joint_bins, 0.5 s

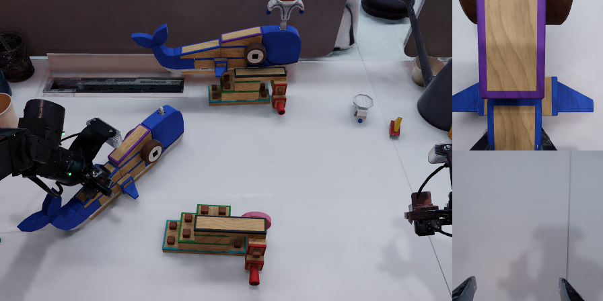R joints -11 74 60 -40 -10 -13, 343 -335 167, 57 7 -82, 11 -99 0, 60. L joints 0 111 81 -31 17 33, 465 246 67, 41 -31 -86, -61 -79 0, 31. Camera 6 2 707, 64 0 -77, 1 -100 1

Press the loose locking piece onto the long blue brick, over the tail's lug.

128 128 128 128 128 128 171 128 121 134 135 134 128 125
